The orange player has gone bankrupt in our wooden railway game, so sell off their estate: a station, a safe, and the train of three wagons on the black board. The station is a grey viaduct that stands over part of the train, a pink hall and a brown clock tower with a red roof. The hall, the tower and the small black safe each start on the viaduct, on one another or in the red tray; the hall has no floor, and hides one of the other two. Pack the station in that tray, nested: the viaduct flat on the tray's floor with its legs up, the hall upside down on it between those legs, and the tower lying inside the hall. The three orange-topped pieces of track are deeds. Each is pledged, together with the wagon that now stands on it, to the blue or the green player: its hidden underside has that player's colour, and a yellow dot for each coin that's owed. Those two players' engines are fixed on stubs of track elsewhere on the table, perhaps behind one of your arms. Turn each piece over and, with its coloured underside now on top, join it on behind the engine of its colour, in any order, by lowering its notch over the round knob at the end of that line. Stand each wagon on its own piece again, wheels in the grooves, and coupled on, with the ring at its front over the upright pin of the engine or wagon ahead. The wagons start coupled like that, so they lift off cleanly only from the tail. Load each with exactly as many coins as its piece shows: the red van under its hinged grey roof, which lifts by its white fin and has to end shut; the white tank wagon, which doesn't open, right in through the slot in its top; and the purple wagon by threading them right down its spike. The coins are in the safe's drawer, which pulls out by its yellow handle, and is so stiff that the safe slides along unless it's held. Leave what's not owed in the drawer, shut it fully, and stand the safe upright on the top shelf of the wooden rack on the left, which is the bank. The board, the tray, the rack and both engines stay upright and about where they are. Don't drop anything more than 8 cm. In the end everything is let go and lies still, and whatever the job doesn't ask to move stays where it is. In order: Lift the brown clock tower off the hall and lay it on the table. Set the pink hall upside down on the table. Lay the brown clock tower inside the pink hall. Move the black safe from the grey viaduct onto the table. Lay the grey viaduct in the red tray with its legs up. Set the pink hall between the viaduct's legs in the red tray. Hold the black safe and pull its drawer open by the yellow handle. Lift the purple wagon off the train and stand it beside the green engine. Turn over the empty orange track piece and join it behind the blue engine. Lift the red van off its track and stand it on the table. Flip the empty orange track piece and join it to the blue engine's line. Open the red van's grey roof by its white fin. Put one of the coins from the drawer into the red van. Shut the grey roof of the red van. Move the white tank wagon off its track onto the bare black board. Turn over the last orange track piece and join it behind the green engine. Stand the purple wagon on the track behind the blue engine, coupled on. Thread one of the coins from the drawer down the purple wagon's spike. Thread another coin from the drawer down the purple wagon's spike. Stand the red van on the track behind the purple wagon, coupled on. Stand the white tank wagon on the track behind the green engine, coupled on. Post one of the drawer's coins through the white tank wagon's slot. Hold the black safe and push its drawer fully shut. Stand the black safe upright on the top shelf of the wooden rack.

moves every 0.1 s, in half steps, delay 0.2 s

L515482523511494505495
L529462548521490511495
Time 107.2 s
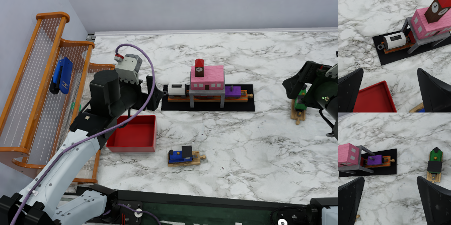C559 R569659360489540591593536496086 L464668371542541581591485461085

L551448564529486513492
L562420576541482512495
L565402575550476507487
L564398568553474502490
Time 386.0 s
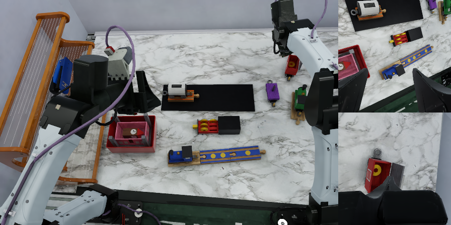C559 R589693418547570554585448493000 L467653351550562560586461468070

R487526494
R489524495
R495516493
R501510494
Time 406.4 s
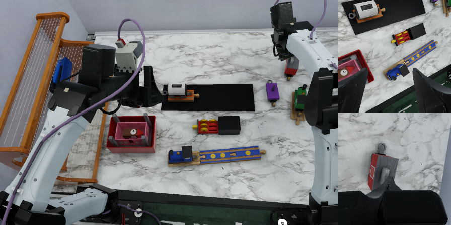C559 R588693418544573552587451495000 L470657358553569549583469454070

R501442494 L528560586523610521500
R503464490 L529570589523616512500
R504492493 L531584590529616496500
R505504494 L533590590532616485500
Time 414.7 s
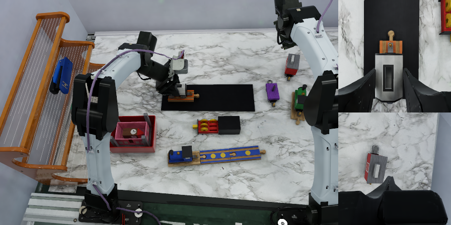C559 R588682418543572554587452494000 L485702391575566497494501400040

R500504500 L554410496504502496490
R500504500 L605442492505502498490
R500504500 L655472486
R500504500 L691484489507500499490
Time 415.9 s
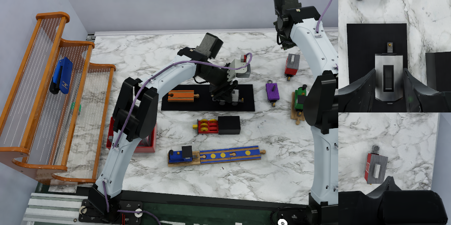C559 R588683418543572554587452494000 L532704384574566491491496400040

L504496524510496498490
L501494521510498498490
L500494518509498500490
L500494518509498500490
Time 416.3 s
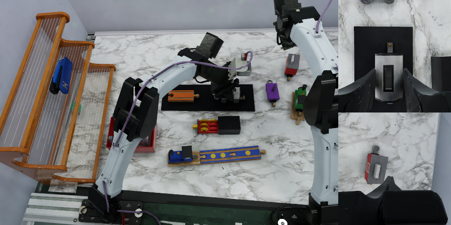C559 R588683418543572554587452494000 L533704385575566493493497400040

L500494518509498500490
L500494518509498500490
L500494518509498500490
L500494518509498500490
L500494518509498500490
L501494516507498499490
L502494514507498499490
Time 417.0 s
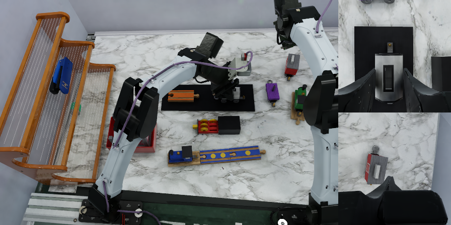C559 R588682418543572554587452494000 L533704385575566493493498400040

L501494512
L501494512
L501494507
L501494507
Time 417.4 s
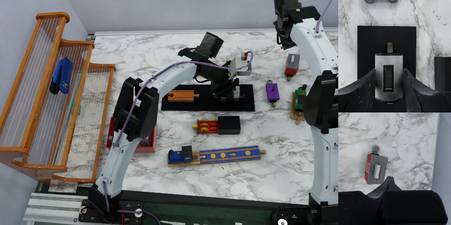C559 R588682418543572554587452494000 L533704386575566495494500400040

L502494505
L502494505
L502494505
L502494505
L502494505
L500494504
L502494505
L500494504
L501494503
L501494503
L502496501
L500498500500500500490
L500498500500500500519
L499500497500500500519
L499498497500500500519
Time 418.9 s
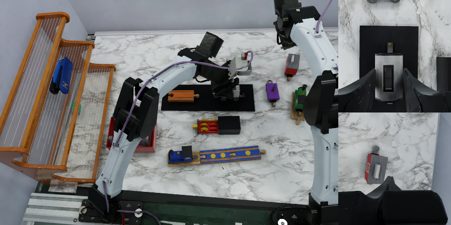C559 R588682418543572554587452494000 L533704387575566496494501400040

hold
L497500496
L497500496
L497500496
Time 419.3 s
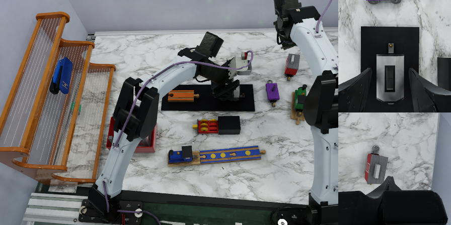C559 R588682418543572554587452494000 L533704387575566497494501400058

L493476496499502497500
L487450498500502496500
L474426498
L462404495
L440396499502500505500
L421392501506498514500
L391418503510498530506
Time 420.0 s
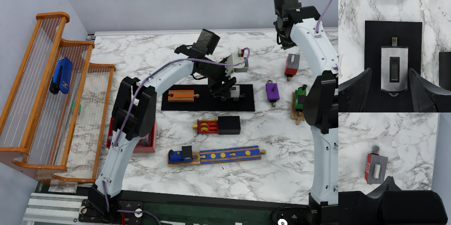C559 R588683418543572554587452494000 L528701390574567497496500400058

L361452504511496546506
L343482497505498556510
L337496490503500562506
L335500477499506564505
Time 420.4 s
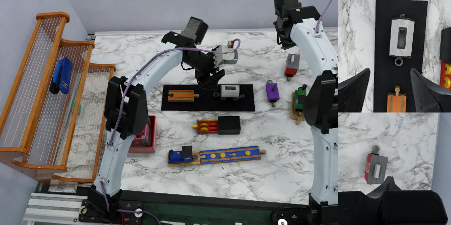C559 R588683418543572554587452494000 L513696394563578502499504400065

L329506466495510567500
L382518467495510549500
L433528473498508530500
L471518474498506517500
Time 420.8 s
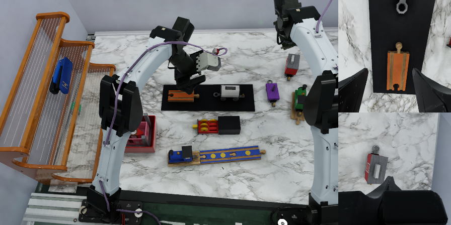C559 R588683418543572554587452494000 L491700394539592502497503400070

L487500478500504509500
L499480488504504502500
L505482487
L504482484
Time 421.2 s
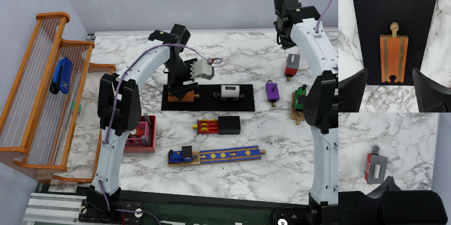C559 R588683418543572554587452494000 L487706393533594500496501400070

L501482480
L502482479
L500482478
L500480478
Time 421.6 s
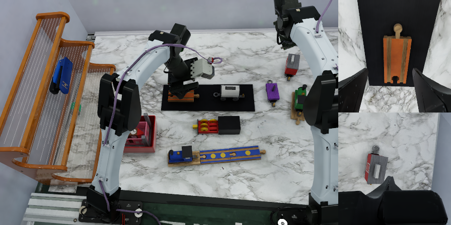C559 R588683418543572554587452494000 L488706394533594501496502400070

L500480478
L500480478
L500480478
L500480478
L500480478
L500480478
L498480481
L497484487
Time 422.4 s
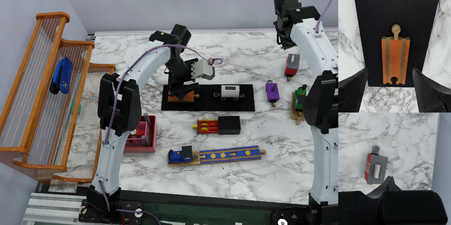C559 R588683418543572554587452494000 L488706392533594500495502400070

L495492493
L495496493
L495498493
L495498493
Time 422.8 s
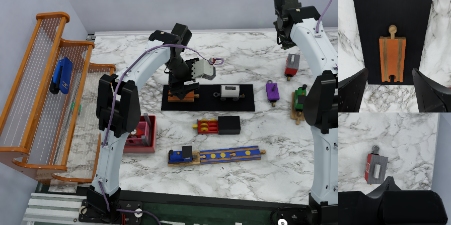C559 R588683418543572554587452494000 L488704392533594500494502400070

L494498495
L494498495
L494498495
L495498493
L495498493
L494498495
L496496496
L496496496
L496496496
L497496496
L497496496
L497496496
L497496496
L497496496
L496496498
L496496498
L498496499
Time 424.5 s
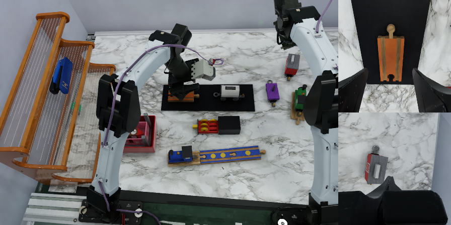C559 R588683418543572554587452494000 L488704391533594500494502400070

L498496499
L500496500
L504512502
L506524501501502498500
L511534501
L512528504
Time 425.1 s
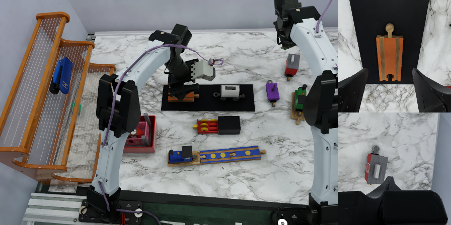C559 R588683418543572554587452494000 L488705390532595499494501400070

L515522510506502496500
L514520512506500496500
L512524511506500496500
L511522510506498496500
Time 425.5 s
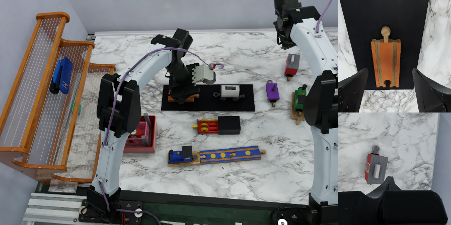C559 R588683418543572554587452494000 L488709390532595498493500400070

L511520510506498496500
L511518510506498496500
L512508513506498496500
L512502513506498496500
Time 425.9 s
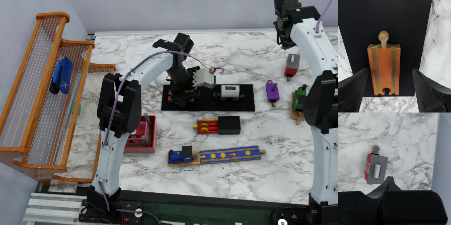C559 R588683418543572554587452494000 L489713389532595498493501400070

L508500511504498496500
L504500509
L504500509
L504500506
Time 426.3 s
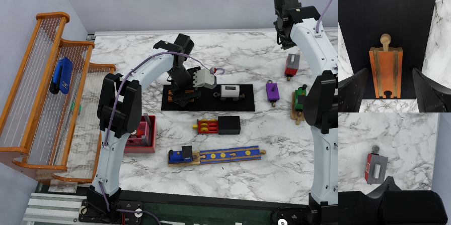C559 R588683418543572554587452494000 L489713390533595500493502400070

L504498506
L504500506
L504500506
L504500506
L504500506
L504500506
L504500506
L504500506
L504500506
L503500504
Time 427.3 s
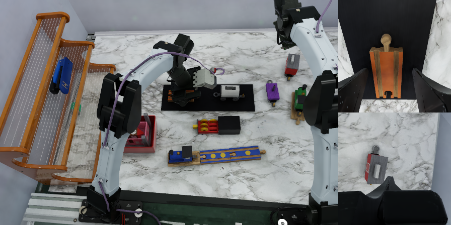C559 R588683418543572554587452494000 L489713390533594500493503400070

hold
hold
hold
hold
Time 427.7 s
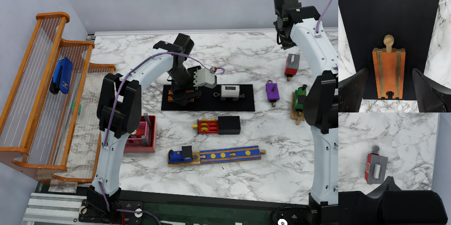C559 R588683418543572554587452494000 L490713391534594501493504400070

hold
L501502498497500501460
L501500498497500501460
L501500498497500501460
L501500498497500501460
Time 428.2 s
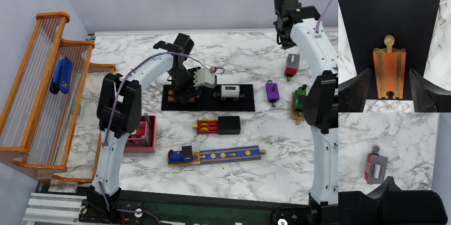C559 R588683418543572554587452494000 L490713391534594502493504400043

L501500498497500501460
L501500498497500501460
R503506477496500516514 L502488496494500499490
R505510454492502534509 L505476494489500499490
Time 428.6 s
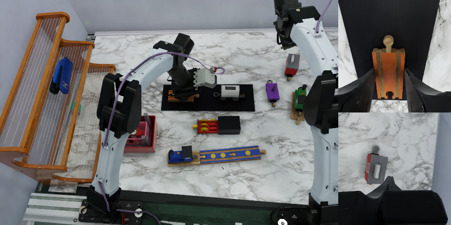C559 R588683418543572554587452494000 L490713391534594501493504400043

R501512431489504548514 L505454494491500500490
R498494419489506557500 L501444489490500502490
R485474419495508558514 L510416498504502493490
R470466422497508559511 L521388511517502484490
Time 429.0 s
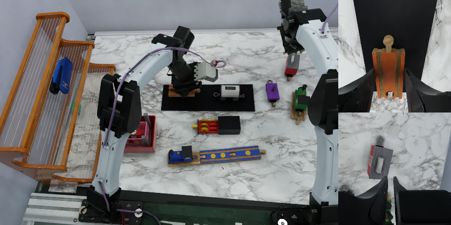C559 R590688411532582547594466495014 L491703393535593503494506400043

R459472417494508560518 L542366519535502471490
R452480413489508562511 L557334524548504459490
R450480403487510565516 L578304523560506447490
R447476397486512569509 L595298521565510441490
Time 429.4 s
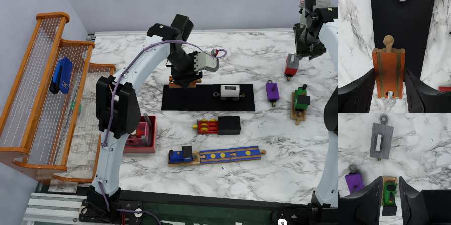C559 R589684401513589545599491489034 L494689395542590512495516401043

R446466390485516571513 L609316510563514438490
R439454389485516575508 L617330503560518434490
R434452395486516573516 L625340487556524429490
R431452401486514569511 L631336472557528428490
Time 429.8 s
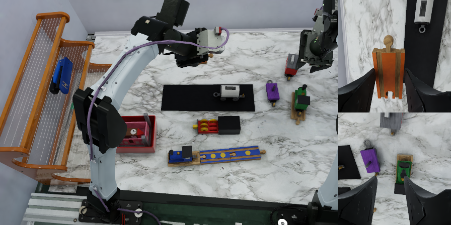C559 R585682388490592539596519479049 L506661395565568533498545411043

R430452407485514566517 L637338446555534422490
R431450409485514566511 L641338425555540418490
R430438407484516572514 L634364395550548418490
R428430399482518576507 L626382378548552419490
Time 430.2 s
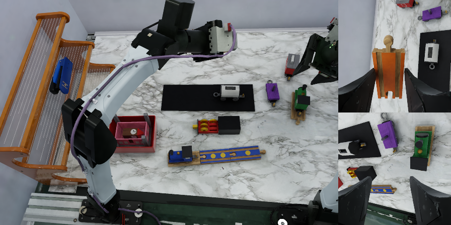C559 R579676376468588536584544468068 L524645387586539533502561421043

R430422402483518579514 L605418358541556422490
R430420407484518577510 L587442345540556426490
R425404404480522588507 L555478346534552432490
R422390396478526601500 L531498350533548438490
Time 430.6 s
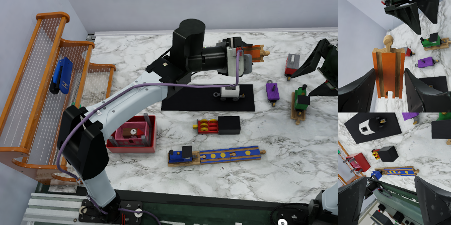C559 R574667365447577536563564456084 L542642367599508511502569428043

R422382398476526605500 L504500377530536446490
R423378408479524604500 L487496402529526452490
R418414445487514574500 L487482442523514462490
R414454475494506548500 L489478472516506472490
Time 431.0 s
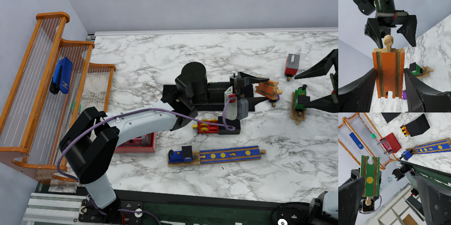C559 R567655352427554541526578443084 L545649346599488489501574433043

R436476494497500528500 L496474491512500481490
R459482502502498519500 L496486498506496487490
R486484506502500514500 L497498501504496493490
R491490500501498512500 L498502504501496494490
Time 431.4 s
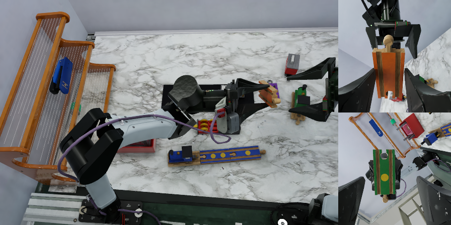C559 R558651349421544541513579440084 L544645342597480484506578438043

R489492495499498511500 L499504502501496494490
R490492493499496511500 L498504504500496496490
R490492493499496511500 L498506504500496496490
R489494490499496511500 L498508504
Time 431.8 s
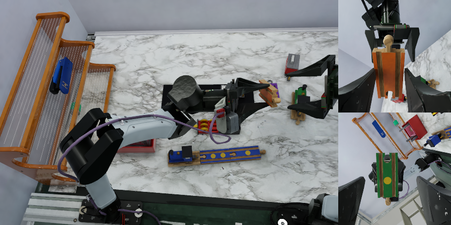C559 R558650350421544543512579440084 L544645342596479484507579439043

R489494490499496511500 L498506504
R489494490499496511500 L498508504
R489494490499496511500 L498508504
R489494490499496511500 L498508504
R489494490499496511500 L498506504502496496490
R489494490500496509500 L498506504502496496490
R491496491501496507500 L498508504
R494496495 L500508504
